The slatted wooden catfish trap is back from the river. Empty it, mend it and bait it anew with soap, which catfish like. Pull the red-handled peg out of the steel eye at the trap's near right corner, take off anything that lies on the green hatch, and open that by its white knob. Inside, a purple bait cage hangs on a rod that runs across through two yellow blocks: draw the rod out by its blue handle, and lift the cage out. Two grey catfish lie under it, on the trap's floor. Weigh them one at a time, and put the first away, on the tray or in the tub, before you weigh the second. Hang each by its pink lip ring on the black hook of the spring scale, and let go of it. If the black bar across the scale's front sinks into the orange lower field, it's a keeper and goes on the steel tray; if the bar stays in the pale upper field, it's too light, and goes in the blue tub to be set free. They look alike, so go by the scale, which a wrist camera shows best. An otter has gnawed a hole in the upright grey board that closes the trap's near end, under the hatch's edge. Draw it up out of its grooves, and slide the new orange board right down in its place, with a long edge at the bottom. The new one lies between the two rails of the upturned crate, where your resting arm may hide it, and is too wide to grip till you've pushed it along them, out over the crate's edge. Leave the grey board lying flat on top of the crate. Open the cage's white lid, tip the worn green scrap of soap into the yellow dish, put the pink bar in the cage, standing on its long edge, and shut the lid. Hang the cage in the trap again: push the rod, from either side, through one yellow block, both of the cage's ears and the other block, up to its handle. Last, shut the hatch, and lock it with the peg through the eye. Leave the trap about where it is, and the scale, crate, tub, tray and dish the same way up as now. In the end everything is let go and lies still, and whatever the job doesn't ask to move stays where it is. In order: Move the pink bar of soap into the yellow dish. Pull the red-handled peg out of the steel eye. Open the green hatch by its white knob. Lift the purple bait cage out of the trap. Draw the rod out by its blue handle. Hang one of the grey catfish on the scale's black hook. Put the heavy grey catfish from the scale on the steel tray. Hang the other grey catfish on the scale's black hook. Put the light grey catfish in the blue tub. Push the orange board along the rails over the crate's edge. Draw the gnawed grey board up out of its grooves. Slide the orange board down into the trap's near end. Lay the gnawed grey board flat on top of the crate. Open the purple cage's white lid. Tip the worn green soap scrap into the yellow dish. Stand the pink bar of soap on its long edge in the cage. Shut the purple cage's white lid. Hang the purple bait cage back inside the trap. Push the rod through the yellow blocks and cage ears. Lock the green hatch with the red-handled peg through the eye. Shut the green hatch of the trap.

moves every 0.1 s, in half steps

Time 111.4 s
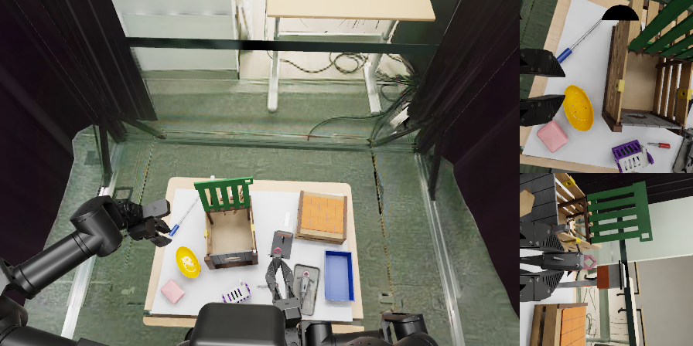C562 R513781313484521596598511514029e597735251 L422776334525597506522500402027e361692265

R510516506509500499490e495514464
R513516505507502498490
R509512505506502500490
R507508505506500500490
R507508505508500501490e493510480
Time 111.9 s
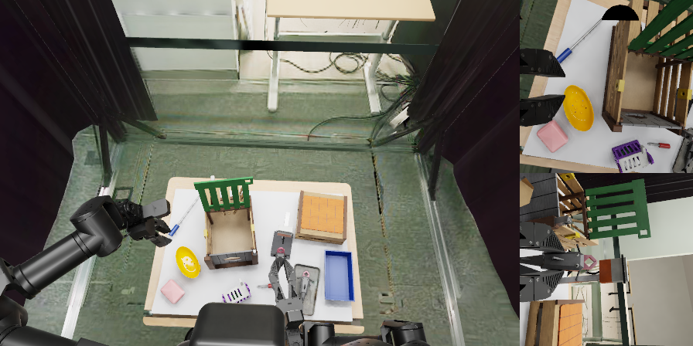C562 R516784315484513598598510515029e595738246 L422776334525597506522500402027e361692265

R507510505506500500490e492512476
R506510500
hold
hold
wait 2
R499500508
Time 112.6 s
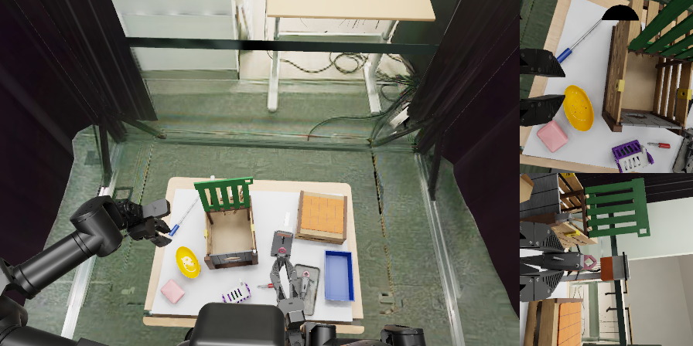C562 R517785316484512598598510515029e595739243 L422776334525597506522500402027e361692265

R500500517
R503504527
R505508532
R507514537e490508498
R507516537e490510498
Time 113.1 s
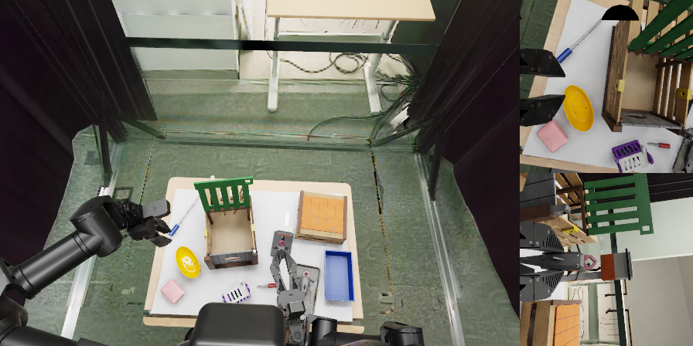C562 R517786322483511598598510515029e594739244 L422776334525597506522500402027e361692265

R510514525
R504514517
R501516513
R502516511
R503514510
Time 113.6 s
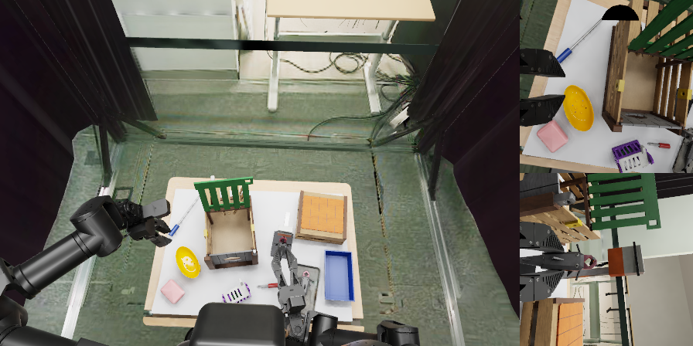C562 R519791326484512598598510515029e591741245 L422776334525597506522500402027e361692265

R501514509
R501514509
R501512509
R502510507
R500504504
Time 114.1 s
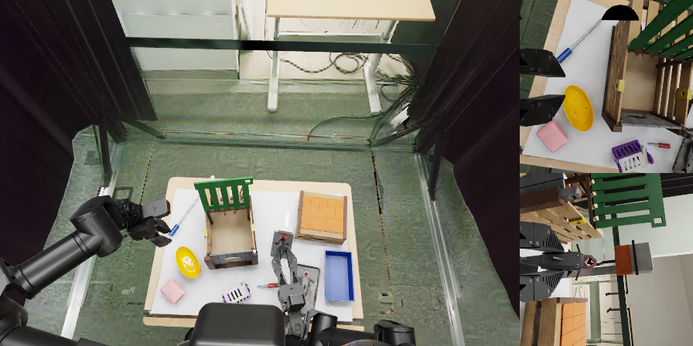C562 R519794328484512598598510515029e589742245 L422776334525597506522500402027e361692265

hold
hold
hold
R501500503503500499517
R499500502503500499517
R500500500500500500515
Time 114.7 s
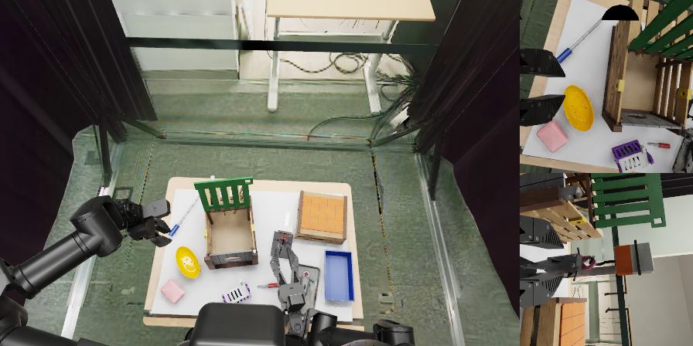C562 R519794328484511598598510515041e589743245 L422776334525597506522500402027e361692265

R500500500500500500507
hold
hold
hold
hold
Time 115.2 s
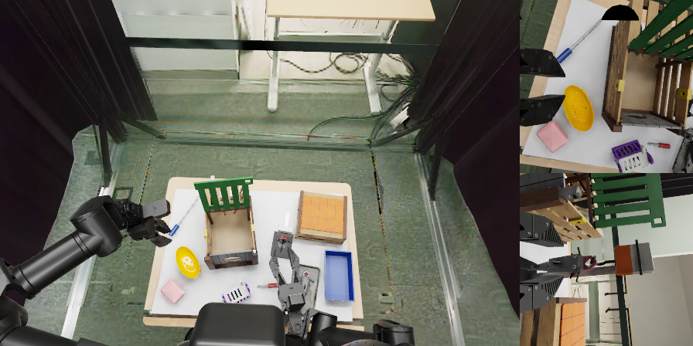C562 R519794328484511598598510515045e589742245 L422776334525597506522500402027e361692265

R502498484
R505496470
R505500465
R503502471
R502502477
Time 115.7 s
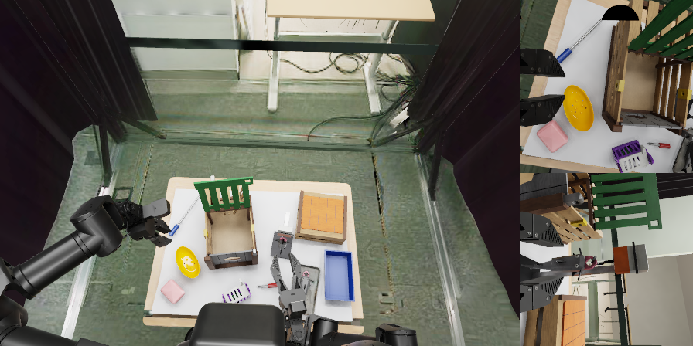C562 R520793323484510598598509515045e590742243 L422776334525597506522500402027e361692265

R503502480
R502502479
R502500479
R501500481
R501502486
